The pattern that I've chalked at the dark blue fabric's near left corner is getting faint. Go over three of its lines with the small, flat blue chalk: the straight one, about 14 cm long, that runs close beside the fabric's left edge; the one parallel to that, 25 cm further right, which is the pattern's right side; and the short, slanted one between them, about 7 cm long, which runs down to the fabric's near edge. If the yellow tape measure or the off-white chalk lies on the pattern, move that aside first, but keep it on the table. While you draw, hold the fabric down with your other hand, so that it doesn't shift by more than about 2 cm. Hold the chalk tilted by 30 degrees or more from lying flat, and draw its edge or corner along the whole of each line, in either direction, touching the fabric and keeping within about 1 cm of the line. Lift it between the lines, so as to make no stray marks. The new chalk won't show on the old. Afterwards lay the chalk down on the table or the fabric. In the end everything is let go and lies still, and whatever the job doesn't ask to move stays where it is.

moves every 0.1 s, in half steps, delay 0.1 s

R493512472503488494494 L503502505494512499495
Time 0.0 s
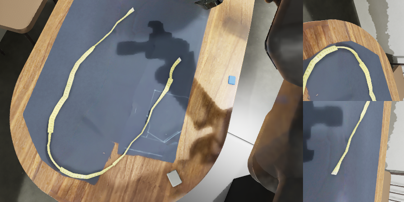C569 R532689426420560508509499600095e616644342 L463690242441559555568500573095e580620191

R485526446506476491494 L507504507488524498495
R489524451504478491495e542480516 L505504505488520498500e459476437
R491526450502478488492e548476525 L506504503488520498492e455470437
R493532440507472485494 L515508509487526495494
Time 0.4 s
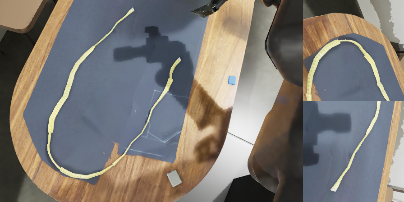C569 R529692418423563499496497600089e619642343 L463690243449563558577504564091e575619185

R491524450506478491500 L509506508491520496495
R491524452504478491493 L507504507490520498493
R487528441504474489494e525480529 L507506507486526497494
R487522451504478491495e523480529 L505504507488520498500
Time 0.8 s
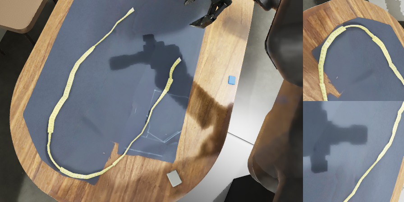C569 R525698405429570488477494597080e624639346 L466692245462571560588507548082e566615177

R493526450506476489493 L504502509490520498493
R488528441506474489494 L508504512488526498495
R489522449504478491500 L502504509490520498500
R489520451504478491493 L505506507488520498493
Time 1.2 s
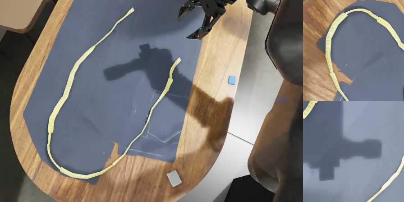C569 R524704395438575479461493592073e626637351 L467692246472575559594509534076e557613172

R484524442506474489494 L509506508486526497494
R485518450503478492495 L505502507490520498495
R484518452503478492492 L505504507490520498493
R483526446506472489494 L509506508486524497494
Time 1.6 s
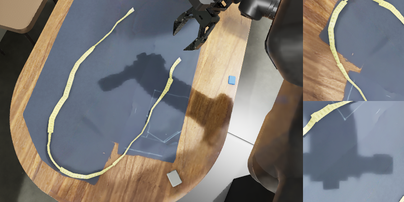C569 R522708386446580473448493585067e625637354 L468693247481580557598509520071e549611168

R485520450503478492500 L503504507488520498500
R484520454505478493493 L504504509490522498493
R486528445506474489494 L506506509488526498494
R486520453504478491495 L505504507490520498495
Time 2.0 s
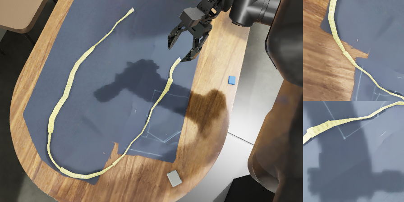C569 R519713375456584468434494575060e621638357 L470694249491585552600508503064e539609166

R484520454504478491492 L505504505488520498493
R485524450506476491493 L507506505486522497494
R484518452503478492495 L503504505490520498500
R488516463503482492493 L503504505492516499493
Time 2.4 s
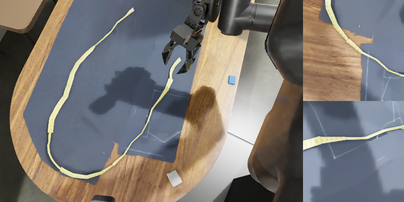C569 R516718365468588465422497562052e616639360 L471695250500589546599506487057e528606165

R489514472503486494494 L502504502492514499494
R491512474503488496500 L502502502492512499500
R492510478503490496500 L500504500494508499500
R493506480501492496500 L500502502496508499500
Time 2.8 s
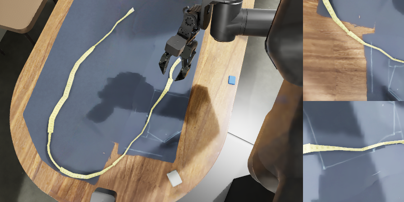C569 R515721359475590464416499554046e611640361 L472695251505591541597504478051e521604165

R492504486500494498500 L500502500496506499500
R494504489500494498500 L500502502498506500500
R496506487 L502502500498504500500
R497502493 L504502503492514499495
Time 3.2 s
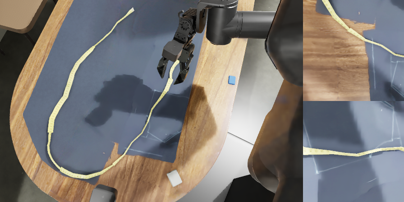C569 R514722356478590463414500551046e609641362 L472696251507592539596504473051e516602166

L507504505486524497495
L501504504488520498500
L500502502496510499500
hold
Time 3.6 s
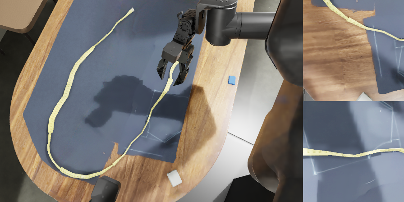C569 R514722356479590463414500550046e609641361 L473696252513594532592500461046e508599167

hold
hold
hold
R497506495 L500514524
R494510491502502500500 L503530551500504500500
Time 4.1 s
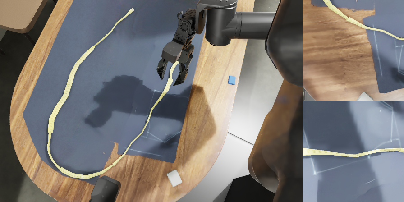C569 R514722356479590463414500550046e608641361 L473697253514594532592500461046e507601168

R494512489 L505532562500508500500
R494512487498504500494 L506530568502506500495
R494512489498504500494 L505532570502506500495
R494512487500504500500 L508532567
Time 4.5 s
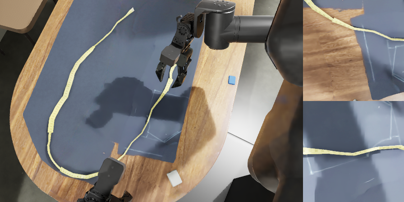C569 R512724354478591464415500552043e608642360 L474704264515594530590500457044e504612176

R494512487 L508532567502504498500
R496512487500504500500 L510534567500506498500
R496512489 L508534565500506500500
R498514489498502500500 L508532567502506500500
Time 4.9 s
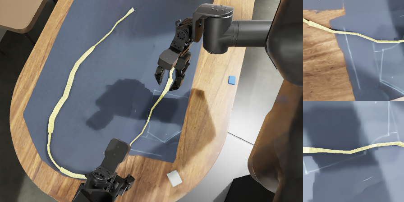C569 R511727352476591465416499555040e606643357 L476712278516594530588500453042e503626188

R499518492498502498500 L510534567500506498500
R497516493 L510532565500506498500
R497514495 L509536563502506500494
R500516498 L508538556502506500494
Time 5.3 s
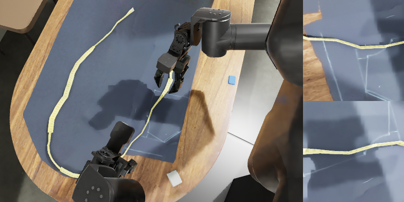C569 R510730351477591465417500555040e605644356 L477719290517594529586500449041e502633199

R500514498 L509536548500506498500
R501508496 L503518529
R498508498 L501520518
R498510498 L501526514
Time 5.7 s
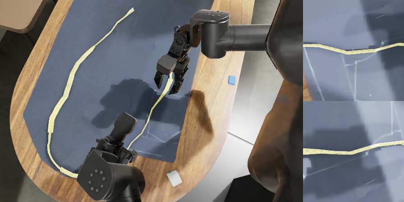C569 R511732351477591465417500555040e605644356 L478725296518594529585499447037e502637205

R500510498 L506528513
R500508498 L504522511
R500508498 L502518511
R501504496 L502508509
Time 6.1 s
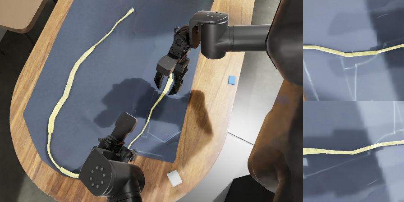C569 R511733351477591465417500555040e604644356 L478730297519594528585499447037e502638208

L503506507
L501510504
L503512505
L503512505
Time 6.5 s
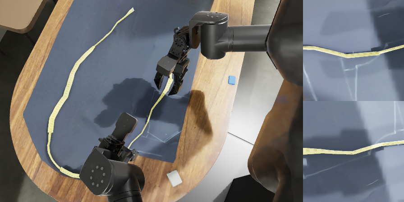C569 R511734351477591465417500555040e604644356 L478732298518594528585499447037e503639209

L505512507
L503506505
L503502505
L501500504
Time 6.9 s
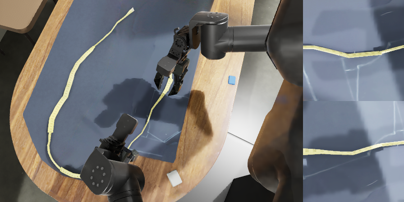C569 R511734351477591465417500555040e604644356 L478734298518594528585499447037e503639210

L501500504
L503498507
L503498507
L501498504
hold
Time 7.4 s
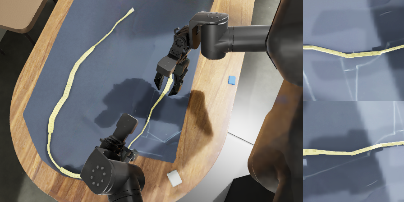C569 R511734351477591465417500555040e604644356 L478734298519594529585499447037e503639210

hold
R500504500500502500480 L502502502500500500484
R500506500500502500480 L502502502500500500484
R502506500500500500466 L500502500500500500468
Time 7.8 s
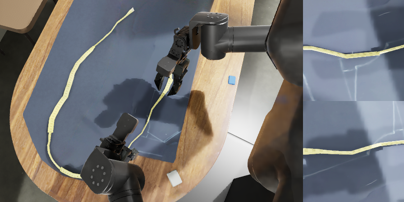C569 R510734350476591465417500556030e604644356 L478733299519594529585499447029e503639210

R502504502500500500475 L498502498500500502475
R502502502500500500486 L498502498500500500485
hold
L501502496
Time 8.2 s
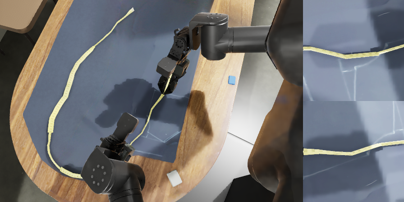C569 R510734350476590465417500556003e604644356 L478734299518594529585500447000e503639210

hold
R492476509 L489476504
R483452513 L480452509
R457456525 L452456528
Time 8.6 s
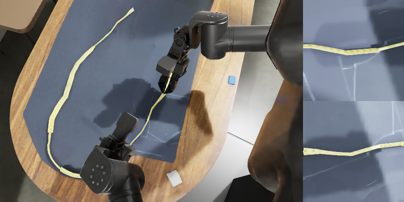C569 R510730351477591464417501556003e603644357 L478730299520594528585498447000e501639211

R441474534 L436476537
R453486526 L451486532
R451492524 L451492532
R444498526 L444498537
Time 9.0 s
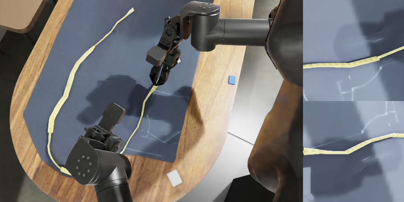C569 R502728356477591465417500556003e597644359 L469727304519594529585499447000e497638216

R449494525 L451496534
R449492525 L453496534
R446496527 L451498536
R449494525 L453496532
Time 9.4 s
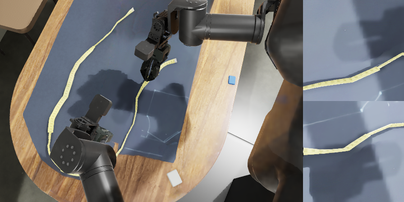C569 R493728362477591465417501556001e587644362 L459727310519594529585499447000e493637225

R458500519 L463504526
R465508514 L472512521
R469508513 L474512520
R476504510e473488515 L479508514
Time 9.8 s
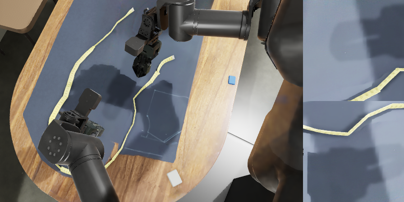C569 R486729366477591465417500556000e579642363 L451728315519594529585499447000e490635234

R482506507e481490515 L488510510
R492510511 L495512507
R493510505 L497512508
R494510501 L497510508
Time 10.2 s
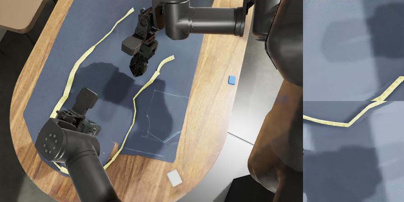C569 R483731367477591465417500556000e575641365 L449731316519594529585499447000e489634238

R492508499 L497510508
R492508501 L497510506
R492506501 L499508506
R494502499 L499504506
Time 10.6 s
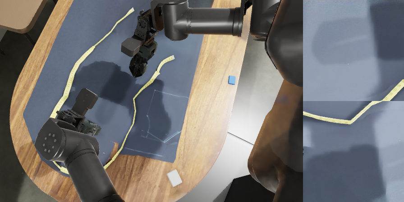C569 R483734368477591465417500556000e573641365 L448733316519594529585499447000e488634240

R494500497e498496510 L501500506
R494498497e498496510 L499498504
R499498506 L499498504
R497498504 L501498504
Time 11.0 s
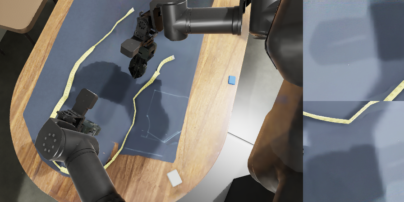C569 R482734367476590464417500556000e573640366 L448733317519594529585499447000e488634241

R498498502 L501498504
R498498502 L499500504
hold
hold
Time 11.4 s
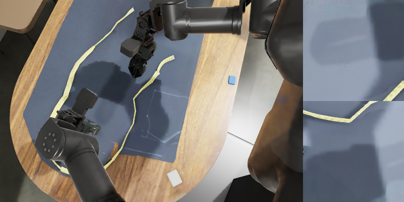C569 R482734367476591465417500556000e573640366 L448733317519594529585499447000e488634241

hold
hold
R502480500500500500514 L507476497500500500514
R502458498500500500508 L514450492500500500510
R512462490500504500514 L531460477500496502517
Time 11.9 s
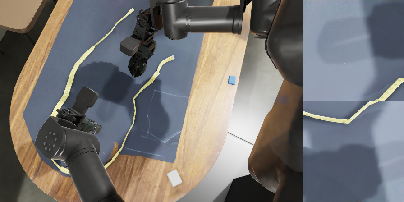C569 R482731367477591465417500556005e574640366 L449730317519594529585499447005e489634238

R524474482500506500509 L549480464500494502511
R524488480500504500507 L551496467500496498507
R524496480500506500511 L547500466500496498512
R526500480500508500509 L545498464500496500510
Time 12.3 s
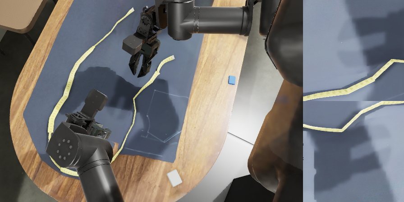C569 R485726365475591466419500559016e581642366 L458725312517594530586500449019e493637227

R526502480500508500506 L545500466498496500507
R519502487 L526502478
R514500488498502500509 L519500483500498500510
R512500492500504500509 L518500479500496500509
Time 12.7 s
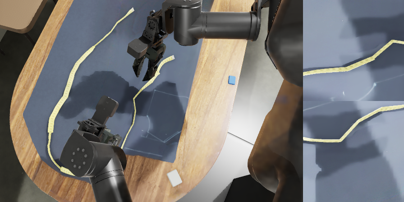C569 R489726361473591467422500562024e586643363 L465725308517594530587500451028e497639219

R512500492500504498506 L520500479500496500507
R512500490 L515500483
R508500489500502500500 L511500484
R510502492 L509500485
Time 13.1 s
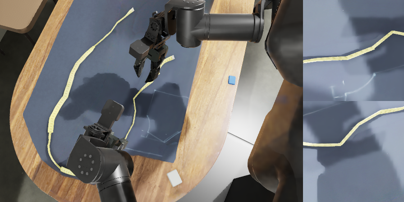C569 R490725360473591468423500564031e588644362 L469725305517594531588500452035e500639216

R507500493 L506500487
R505500495498502500500 L506500489
R505500495 L506502487498496502500
R505500493500504500500 L506500489
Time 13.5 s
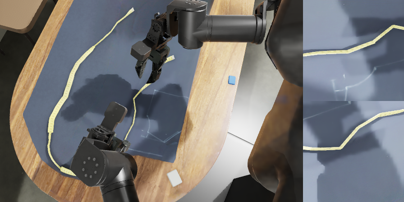C569 R492725359473591468424500565031e589644362 L471725304517594530588500452035e501639214

R503500494 L501500492
R503500494e505498507 L497502493
Re502496509 L497502493
L497502493
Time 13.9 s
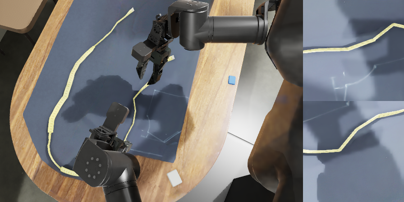C569 R493725358473591468425500566031e590644362 L472725303516594530588500453035e502640213

L495502493
L497500495
hold
hold
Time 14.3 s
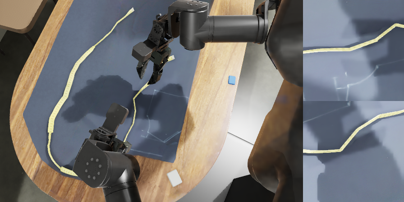C569 R492725358472591468425500566031e590644362 L472725302516594530588500453035e502640213

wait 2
R498516498500494500495 L509516516500492500491
R499532496500488500495 L521532530500484500491
R502540498500492500492 L528540525501490496489
R502540500500498500494 L517542507501498496493
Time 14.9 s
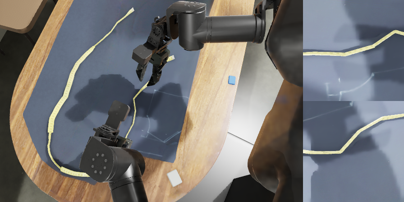C569 R492729358473591467421499562027e589643363 L473728306513594531591501459028e504642216

R502530498498500498484 L504530499500500500484
R503518496498500498486 L506518503500500500486
R494506501500500500491 L494508511500502498490
R489504502 L483504515
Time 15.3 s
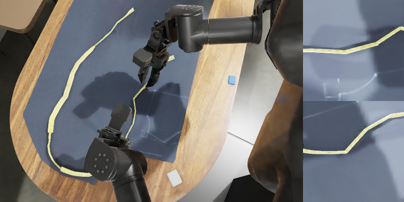C569 R492734358474591467421500562012e587643362 L474734306513594531592500460013e505643218

R478500510 L458498527
R471500513 L444496537
R468498517 L434496539
R471500513 L439496535
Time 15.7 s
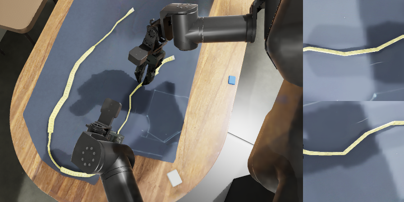C569 R488734361474591467421500562011e582643363 L465734310514594531592500460011e501642225

R480500509 L463496524
R485500505 L470498521
R485500505 L472500521
R484500507 L468498521
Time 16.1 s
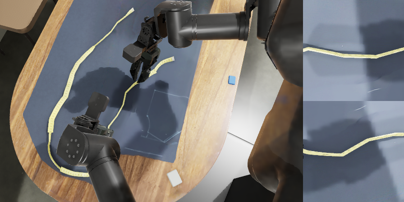C569 R484734363474591467421500562011e578642364 L456734315514594531592500460011e496640232

R487500506e483490513 L475500516
R493502503e490492512 L486500512
R499502508 L488500510
R497502506 L490500510
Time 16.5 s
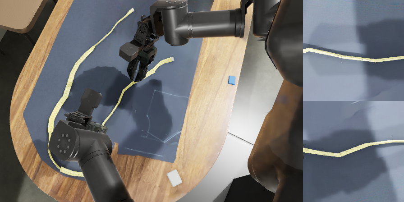C569 R481734364474591467421500562011e575641365 L452734317514594531592500460011e494638237

R497502506 L490500512
R495502503 L492500511
R496502501 L490498510
R496502499 L490500510
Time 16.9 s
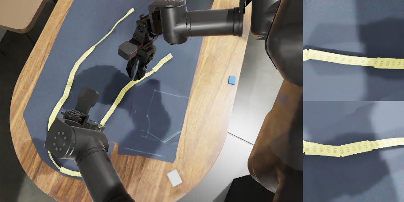C569 R480734365474591467421500562011e574640366 L449734318514594531592500460011e492637240

R496502499 L492500509e484488507
L499500508e487490502
hold
hold
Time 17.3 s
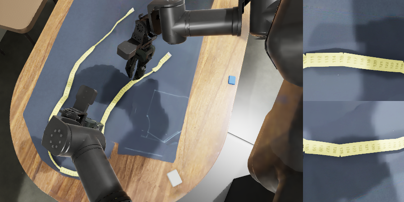C569 R480734365474591467421500562011e573640366 L448734320514594532591500460011e491635241

hold
hold
hold
hold
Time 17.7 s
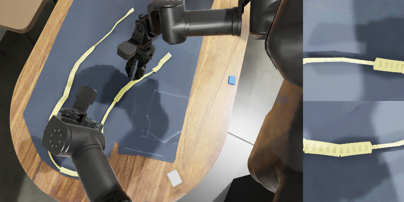C569 R480734365474591467421500562011e573640366 L448734320514594531591500460011e490635241

hold
hold
hold
hold
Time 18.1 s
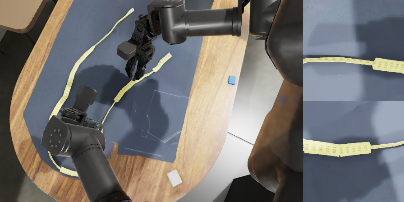C569 R480734365474591467421500562011e573640366 L448734320514594531591500460011e490635241

hold
hold
hold
hold
